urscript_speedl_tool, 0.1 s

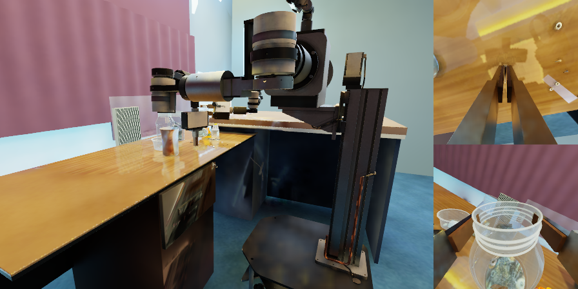R -89 97 1302, -100 -3 8, 8 -40 91, 70. L -110 259 1138, 0 100 0, 70 1 72, 4. Camera 290, 0 23 97, 100 0 0

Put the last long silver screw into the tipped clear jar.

speedl(in_tool([0.000, 0.000, 0.000, 0.00, 0.00, 0.00]), a=5) # right
rq_move(154) # right
speedl(in_tool([0.297, 0.321, -0.645, -0.93, 1.40, -0.10]), a=5) # left
rq_move(255) # left
